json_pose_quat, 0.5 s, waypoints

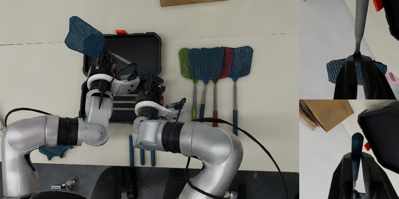R 367 -77 155, 91 0 -41, -36 50 -79, 12. L 426 40 201, 93 10 -37, -36 50 -78, 8. Camera 145 -201 864, 22 17 -96, 2 -98 -17
{"right": {"position": [0.367, -0.077, 0.155], "rotation": [0.472, -0.421, 0.726, -0.271], "gripper": 0.012}, "left": {"position": [0.426, 0.040, 0.201], "rotation": [0.507, -0.435, 0.703, -0.244], "gripper": 0.008}}

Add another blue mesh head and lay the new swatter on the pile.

{"right": {"position": [0.367, -0.077, 0.156], "rotation": [0.473, -0.421, 0.725, -0.271], "gripper": 0.000}, "left": {"position": [0.425, 0.035, 0.201], "rotation": [0.501, -0.435, 0.704, -0.253], "gripper": 0.000}}
